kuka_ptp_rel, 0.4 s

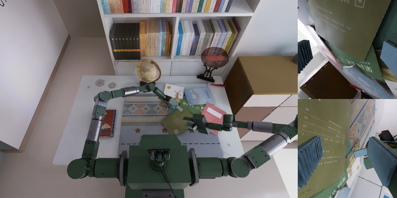R joints 15 30 -33 -133 39 18 -42, 360 -226 92, 46 71 -53, 28 45 85, 56. L joints -16 98 39 -61 2 -45 24, 478 -172 80, -19 -69 -69, 66 43 -61, 86. Camera -191 36 1191, 56 1 -83, 0 -100 -1

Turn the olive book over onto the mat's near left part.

R: PTP_REL {A1 -2.15, A2 -1.12, A3 -0.16, A4 0.57, A5 -1.77, A6 -1.02, A7 -0.24}
R: GRIP(54.4)
L: PTP_REL {A1 -0.04, A2 -0.17, A3 -0.01, A4 0.25, A5 -0.06, A6 -0.39, A7 0.12}
